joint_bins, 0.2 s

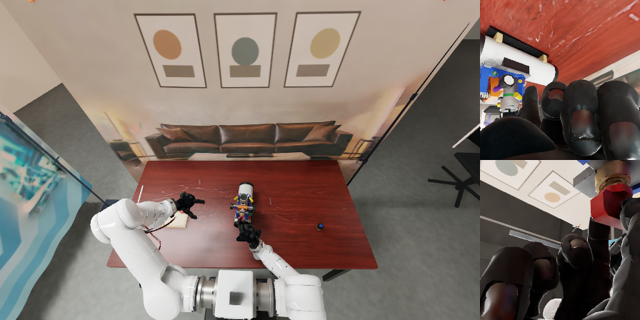R joints -85 -72 40 -70 -94 55 -80, 386 5 190, 90 41 -15, -7 -21 -98, 8, tips -45 -144 166, -20 -157 154, -30 -151 102, -14 -149 95, -2 -130 70. L joints -52 -60 109 -113 -10 -12 53, 411 255 246, -14 -40 -91, 94 -34 0, 73, tips -57 112 204, -35 196 198, -1 133 118, 2 131 100, 14 126 83. Camera -71 -30 1282, 63 4 -77, 4 -100 -2

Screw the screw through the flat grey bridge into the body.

128 128 127 128 128 128 128 6 128 128 128 128 128 128 128 128 128 128 128 128 128 128 128 128 128 128 128 128 128 128 207 128 128 128 128 128 128 128 128 128 128 128 128 128 128 128
